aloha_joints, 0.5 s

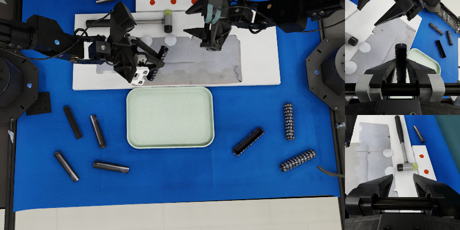R joints -18 3 46 -2 -14 -11, 135 -47 101, 25 78 -58, 97 -18 18, 42. L joints 4 -1 49 3 -15 -34, 25 38 117, 6 -84 -54, -83 -34 44, 18. Camera -268 10 925, 19 -1 -98, -4 -100 0
[0.063, -0.011, 0.848, 0.052, -0.265, -0.598, 0.29, -0.311, 0.057, 0.798, -0.035, -0.243, -0.185, 0.66]

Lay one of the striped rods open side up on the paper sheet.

[0.090, 0.041, 0.731, 0.058, 0.066, -0.845, 0.06, -0.492, 0.087, 0.603, 0.021, 0.288, -0.348, 0.67]
